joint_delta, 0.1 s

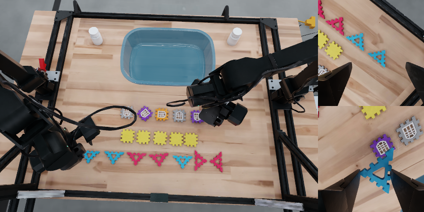R joints 16 101 75 -67 0 -42, -82 -168 102, 1 0 -100, 53 85 0, 41. L joints -45 90 73 -59 3 5, -247 247 148, -19 -16 -97, -61 79 -1, 79. Camera -308 5 778, 32 1 -95, 4 -100 1

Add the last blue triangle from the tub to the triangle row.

R561489466523498505492 L500500500500500500501
